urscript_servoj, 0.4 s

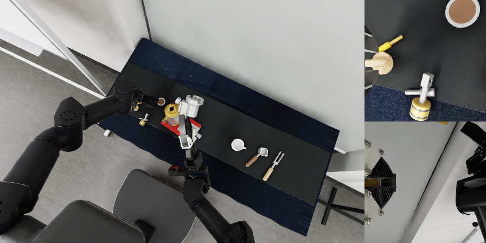R joints -31 -29 94 -75 47 46 -67, 481 23 339, 65 58 49, -62 4 78, 12. L joints -56 23 -90 -39 -2 30 -53, 487 328 44, -2 16 -99, -98 -19 -1, 27. Camera 273 -83 1174, 22 12 -97, 45 -89 -1
servoj([-0.5496, -0.5033, 1.6340, -1.3167, 0.8222, 0.8043, -1.1728]) # right
rq_move(218) # right
servoj([-0.9770, 0.4040, -1.5767, -0.6792, -0.0287, 0.5207, -0.9176]) # left
rq_move(172) # left

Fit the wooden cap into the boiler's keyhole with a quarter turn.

rq_move(255) # right
servoj([-0.9698, 0.3908, -1.5737, -0.6472, -0.0245, 0.5023, -0.9129]) # left
rq_move(175) # left
